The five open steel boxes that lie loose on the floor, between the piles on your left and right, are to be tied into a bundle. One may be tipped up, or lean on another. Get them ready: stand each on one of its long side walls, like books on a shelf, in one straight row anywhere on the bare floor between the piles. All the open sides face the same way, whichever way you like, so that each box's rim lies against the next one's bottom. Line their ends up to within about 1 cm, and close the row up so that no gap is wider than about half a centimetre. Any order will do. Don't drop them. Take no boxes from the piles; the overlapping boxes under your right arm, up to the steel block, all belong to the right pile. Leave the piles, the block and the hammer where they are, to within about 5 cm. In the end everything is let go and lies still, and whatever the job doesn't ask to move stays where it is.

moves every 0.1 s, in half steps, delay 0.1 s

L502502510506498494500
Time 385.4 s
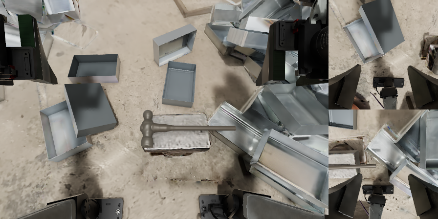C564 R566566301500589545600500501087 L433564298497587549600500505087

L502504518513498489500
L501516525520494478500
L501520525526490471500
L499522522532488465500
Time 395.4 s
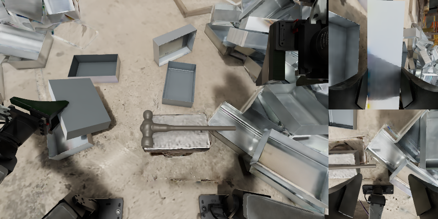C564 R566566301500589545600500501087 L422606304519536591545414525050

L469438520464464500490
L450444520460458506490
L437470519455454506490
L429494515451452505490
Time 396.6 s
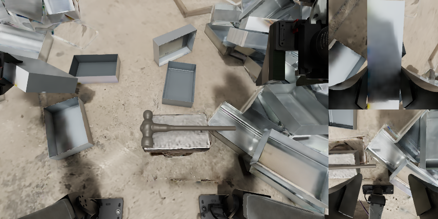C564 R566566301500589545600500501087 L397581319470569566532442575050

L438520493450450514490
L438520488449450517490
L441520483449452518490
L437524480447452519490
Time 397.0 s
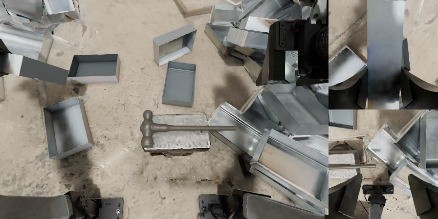C564 R566566301500589545600500501087 L389580324456577547519457588050

L436528476446452522490
L433534473445452524490
L433540467446454526490
L431554468446458526490
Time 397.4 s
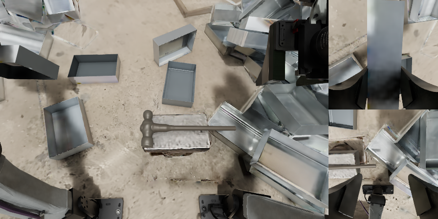C564 R566566301500589545600500501087 L379581329444579526503471596050

L430564470446462528490
L445556467453470523490
L456562473459478521490
L463564481464484519490
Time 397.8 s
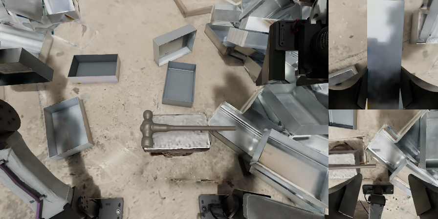C564 R566566301500589545600500501087 L370589332437577507491484598050

L467550484469486520490
L472554489475490518490
L481556488480494516490
L487556481480494516490
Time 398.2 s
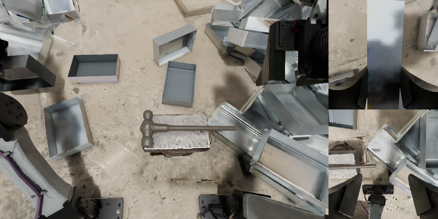C564 R566566301500589545600500501087 L366598333436577500488489599050

L492550473482494515490
L492520473487496517490
L491502476490496519490
L489480476490496521490
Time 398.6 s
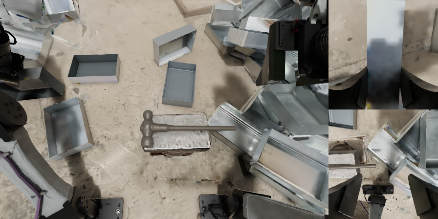C564 R566566301500589545600500501087 L367611333438579496487495599050

L490486474490496519490
L493494469487496517490
L493496464485494516490
L495502463482494515490
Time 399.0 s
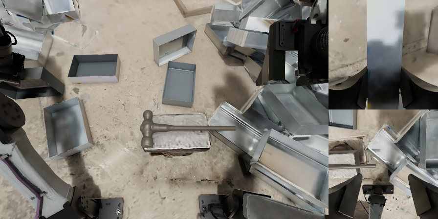C564 R566566301500589545600500501087 L366612334437577499488492599050

L495506462479496514490
L498512458479496514490
L497512456479494512490
L498510458478496510490
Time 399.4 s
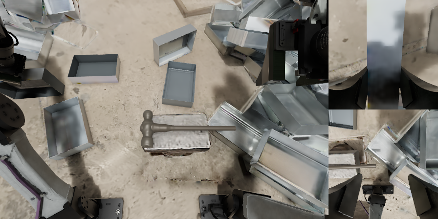C564 R566566301500589545600500501087 L367613334436577499488491599050

L498510458476496511490
L498512460476496511490
L500510460476496511490
L498510458476496511490
L496510459478494510490
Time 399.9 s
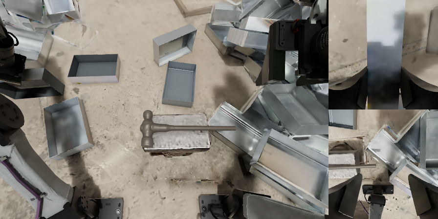C564 R566566301500589545600500501087 L367613334435576499488490599050

L496510459477494508490
L497508463479496506490
L500508466482498502490
L502508470484498502490
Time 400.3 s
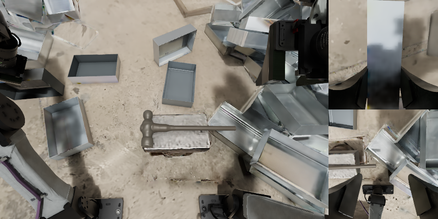C564 R566566301500589545600500501087 L366613333432573497487492599050

L501508474485500499490
L503508478488500496490
L505508483490502495490
L502506493496502495490
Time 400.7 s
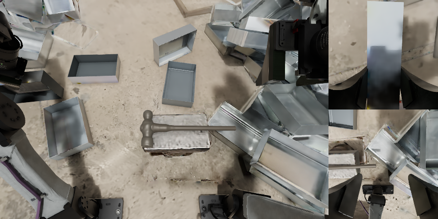C564 R566566301500589545600500501087 L366613331431572493486496599050

L501506497
L501506502
L499504504
L499504504
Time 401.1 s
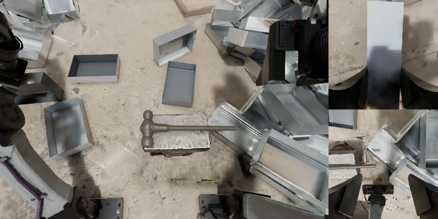C564 R566566301500589545600500501087 L367613329431572491486499599050

L499504504
L499504504
L499504504
L499504504
L499504504
L501504502501500497538
L500504500501498497538
L506496498500498500533
L512484509501498504500
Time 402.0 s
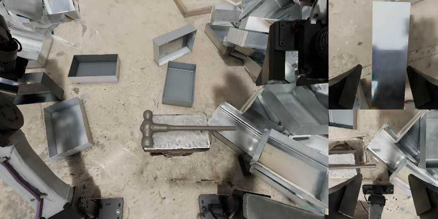C564 R566566301500589545600500501087 L366614326433574488486503599085

L524476519504500505500
L530466523506500506500
L538456522506500506500
L549448523505500507500
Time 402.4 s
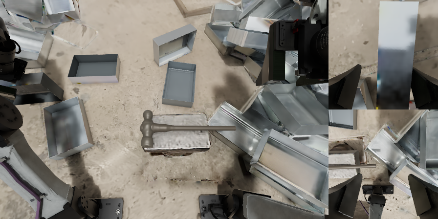C564 R566566301500589545600500501087 L367613324435574485485506599086

L561432527507498508500
L570422528509498507500
L579426531514498503500
L586438532519500499500
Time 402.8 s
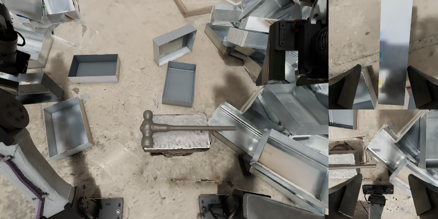C564 R566566301500589545600500501087 L376605326436575486486506599086

L573456531521500499500
L579464537526500495494
L587462541531500493494
L599464543535500490500
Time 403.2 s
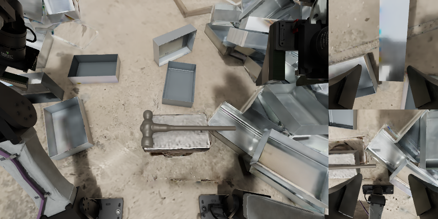C564 R566566301500589545600500501087 L386603328439578488487506599083

L607476548534502488500
L605488555532502484500
L600498557532502484500
L597504561532502484493
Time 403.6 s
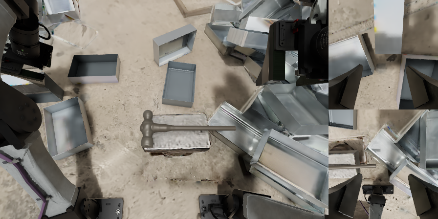C564 R566566301500589545600500501087 L399603331445584495490500599081

L596508565534502483493
L594504577537502484495
L594502578539502484500
L592502577537502484500
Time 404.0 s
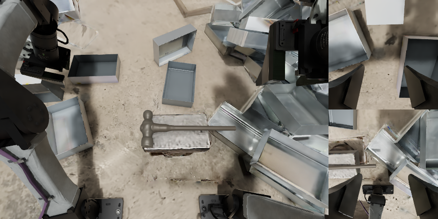C564 R566566301500589545600500501087 L412609335454589498492498600074

L585504571535500485500
L569496566533500490500
L560496561531500491493
L555494557529500492493
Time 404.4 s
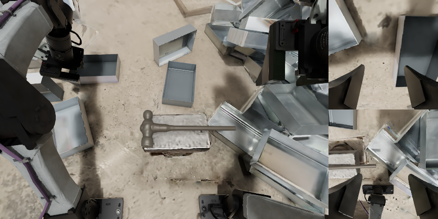C564 R566566301500589545600500501087 L421613339461592504493493600073

L553496553525500493500
L551492552526500495500
L546492549524500496500
L542494546524500496500
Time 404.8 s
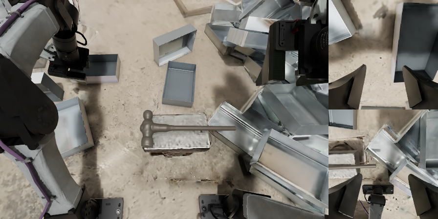C564 R566566301500589545600500501087 L426615341464593506494491599068

L539494543522500496500
L540496541520500497500
L541494543518502498500
L538492541519500499500
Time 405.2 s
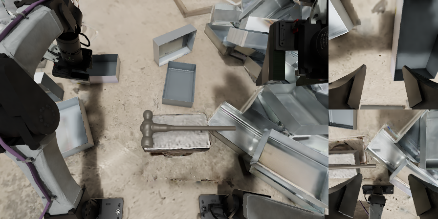C564 R566566301500589545600500501087 L428616342465594507494490599068

L531492540519500499500
L527492539519500499500
L524492538519498499500
L524492538519500499500
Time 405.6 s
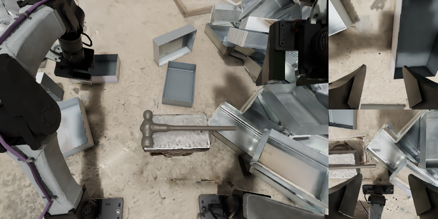C564 R566566301500589545600500501087 L429616342466594508495490599068

L524492538519498499500
L523490534517500500500
L514490527513500500500
L506490517508498499500
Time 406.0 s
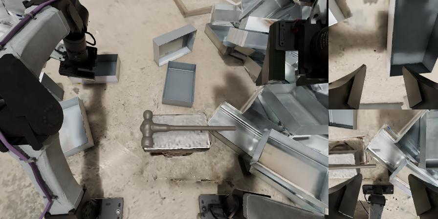C564 R566566301500589545600500501087 L432616345466593512495485599068

L498492507
L497492503
L497494503
L496494501
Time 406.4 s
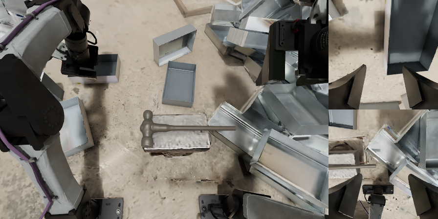C564 R566566301500589545600500501087 L433616346466593514494483598068

L496494501
L499494503
L499494503
L499494504
L499496503
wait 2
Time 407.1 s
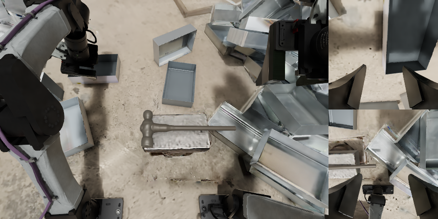C564 R566566301500589545600500501087 L433615347466593515494482598068

hold
L495514508503502501500
L488526519505504502500
L480550522505504502500
L474574516
L469588507
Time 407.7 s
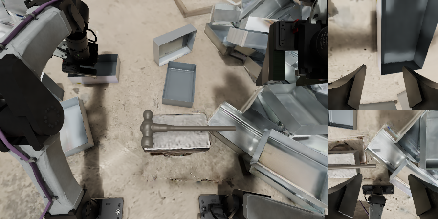C564 R566566301500589545600500501087 L432616350466592519495478597068

L468586505
L474578505494502500500
L481580501492502501500
L485578495489502500500
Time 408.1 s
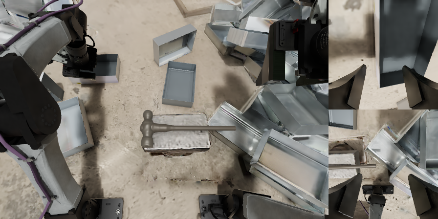C564 R566566301500589545600500501087 L428622352465591521495476597068

L487576488487502500500
L487572488487502498500
L488566485487502500500
L489564483485502499500
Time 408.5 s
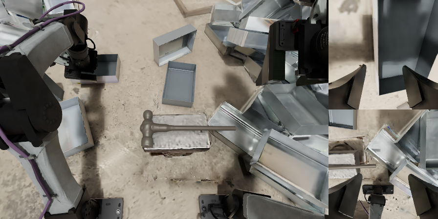C564 R566566301500589545600500501087 L427626353465591521495476597068

L488566479485502499500
L488568479485500499500
L488566479485500499500
L492562477485500499500
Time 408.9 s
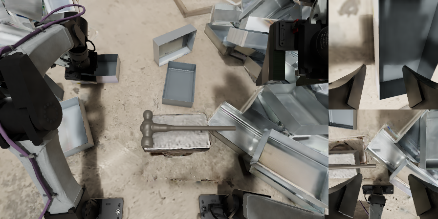C564 R566566301500589545600500501087 L426628353465591520495476597068

L494558479485502499500
L494554479485502499500
L494552479487502498500
L494552479487502498500
L494552479487502498500
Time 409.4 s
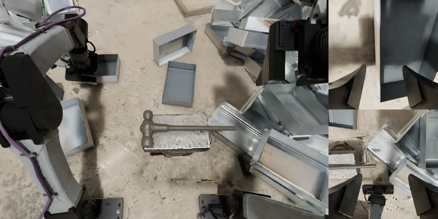C564 R566566301500589545600500501087 L426630352465592519495477597068

L496544482487500500500
L498528488492500501500
L499510496
L499498498
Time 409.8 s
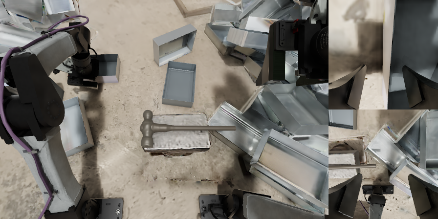C564 R566566301500589545600500501087 L425636350466593514495483598068

L498496501
L500496500
L500496500
L500496500
L498496501
L500496500
hold
hold
L497496499
L498496501
L498496501
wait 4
L500496500500500500460
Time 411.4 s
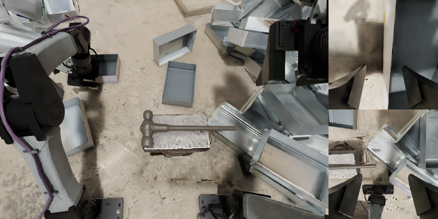C564 R566566301500589545600500501087 L425636350465593514495483598068

L501498497500500500460
L504486492497500499460
L505474490497500499471
L509450484496500499477
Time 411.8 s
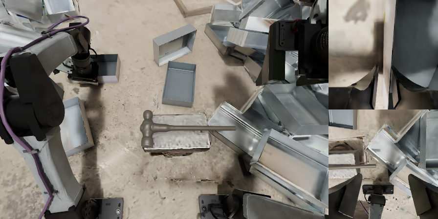C564 R566566301500589545600500501087 L425636350465593514495483598014

L514428480495498498494
L514406497504500499500
L514386521515500501500
L513398529520500501500
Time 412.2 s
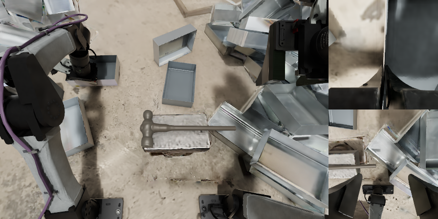C564 R566566301500589545600500501087 L426634345466594506495492599003

L511412526520500501498
L509430518517498500498
L505434515515498501498
L504434518517498500498
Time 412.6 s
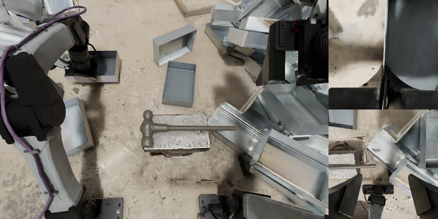C564 R566566301500589545600500501087 L427630347466594508496490599003

L503434520517498500498
L504438522518498502498
L503452520515498501498
L504478511508500499498
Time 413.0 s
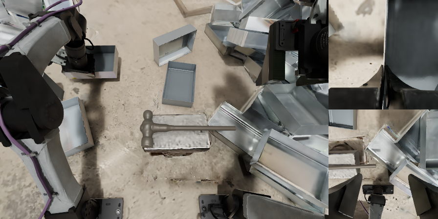C564 R566566301500589545600500501087 L427623348465593513495485599003

hold
L499516498
L499516498
L499516498
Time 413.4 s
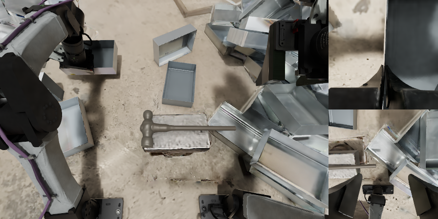C564 R566566301500589545600500501087 L427620349465593515495482598003

L499514498
L499514498
L499514498
L499514498
L500514500
L502514499
L502514499
L502514499
L502514499
L502512499
L500508500
L500504500
hold
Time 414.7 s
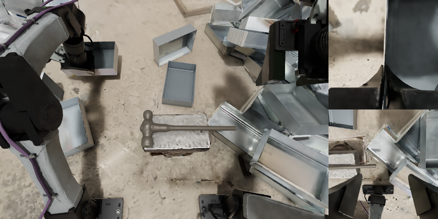C564 R566566301500589545600500501087 L427621349466593514495483598003

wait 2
L497492503500506506498
L494484506500514513498
L488470513501524521498
L484454521504532528498
L484440531509538535498
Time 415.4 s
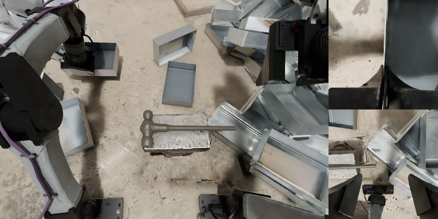C564 R566566301500589545600500501087 L427621349464592515502485599003

L483426540512542540498
L479414548516544543498
L475404549518542544498
L472396551519542546498
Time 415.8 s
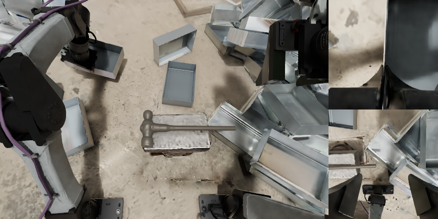C564 R566566301500589545600500501087 L426620352457587522525488596003

L470390551522540548498
L470384551522540548498
L472382551522540548498
L472382551522538548498
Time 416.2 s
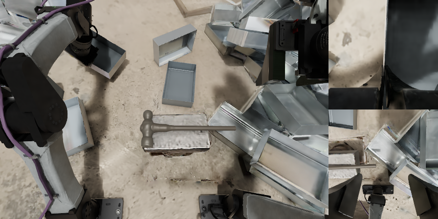C564 R566566301500589545600500501087 L424617356450581531544493589003

L472382551522538549498
L474382552522538549498
L477378553524538549498
L477372555526536548498
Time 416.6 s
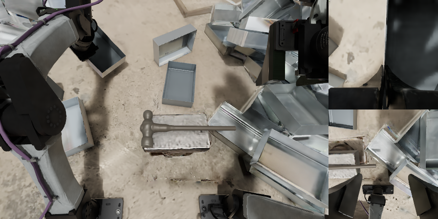C564 R566566301500589545600500501087 L421612362444571544565505575003

L480366556528536547498
L480360556529534549498
L482358556529534549498
L484356555530534549498
